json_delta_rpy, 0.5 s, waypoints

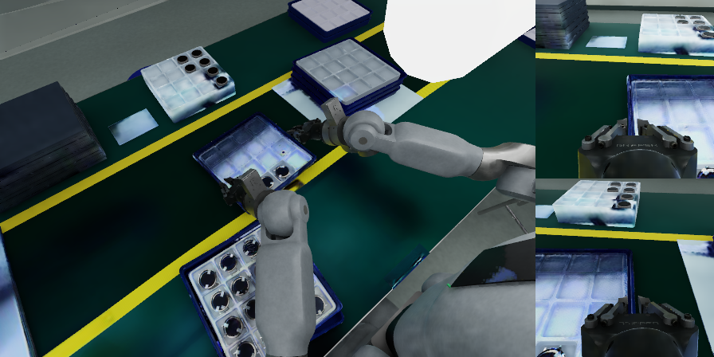R 615 -188 60, 76 8 -64, 10 -100 0, 16. L 588 91 59, 81 7 -58, 9 -100 1, 16. Camera 185 235 760, 41 -31 -86, -61 -79 0

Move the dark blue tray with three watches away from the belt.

{"right": {"position": {"x": 5.7, "y": -3.5, "z": -14.0}, "rotation": {"roll": -0.1, "pitch": 0.0, "yaw": -0.1}, "grip": 0.15}, "left": {"position": {"x": 5.2, "y": 4.4, "z": -13.6}, "rotation": {"roll": 0.3, "pitch": -0.1, "yaw": 0.0}}}
